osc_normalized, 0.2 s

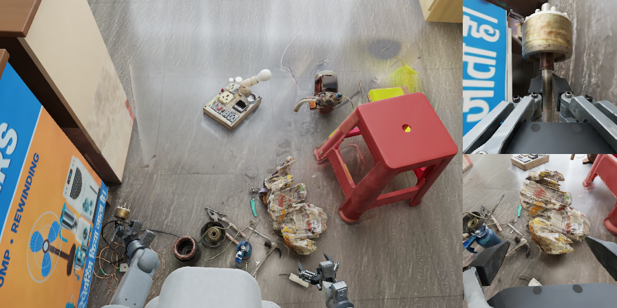R 296 -325 233, 78 24 -58, 28 -96 -1, 101. L 431 470 54, 61 62 -49, -6 -58 -81, 12. Camera 20 -23 1560, 46 1 -89, 5 -100 2

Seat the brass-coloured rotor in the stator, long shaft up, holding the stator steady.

[0.000, 0.000, 0.000, 0.000, 0.000, 0.000, -1.00, 0.011, -0.083, 0.166, -0.003, 0.004, -0.002, 1.00]
